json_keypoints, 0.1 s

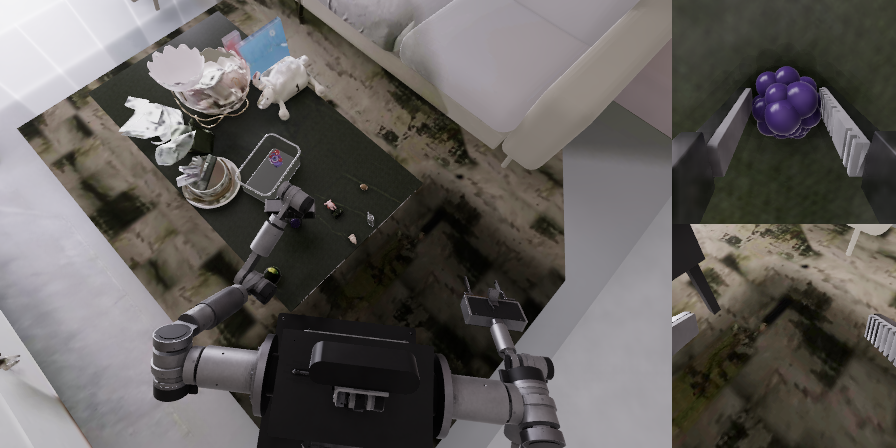R 320 -412 115, 79 -3 -61, -2 -100 2, 92. L 493 232 18, 7 0 -100, 12 -99 0, 38. Camera 60 49 1223, 34 2 -94, 11 -99 2
{"right": {"points": [224.9, -408.7, 188.5, 321.1, -355.9, 114.4, 318.7, -467.8, 116.2]}, "left": {"points": [484.9, 231.6, 137.5, 496.2, 203.6, 17.8, 489.6, 260.9, 17.7]}}

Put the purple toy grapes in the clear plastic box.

{"right": {"points": [225.2, -408.5, 188.9, 321.4, -355.8, 114.6, 318.8, -467.8, 116.4]}, "left": {"points": [486.1, 232.0, 138.7, 494.9, 222.7, 18.9, 492.6, 242.6, 18.9]}}
